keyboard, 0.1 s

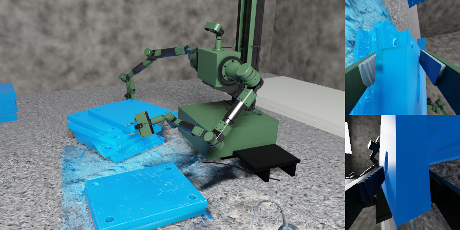R -325 745 2347, 23 40 -89, -31 89 33, 60. L -276 745 1773, -90 39 20, -33 -89 31, 58. Camera 965, 0 34 94, 100 0 0

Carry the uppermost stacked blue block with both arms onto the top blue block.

R> d1 r1 x42 L> x41
